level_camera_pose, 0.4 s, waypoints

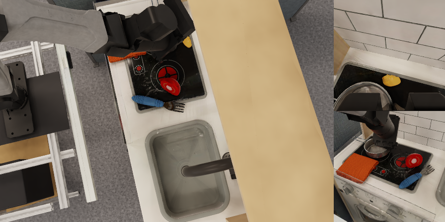R 11 770 302, 61 73 33, 47 0 -88, 8. Camera 793, 0 99 17, 100 0 0
R503692326561573533547500412008

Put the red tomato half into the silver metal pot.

R496677319568573498504493400030
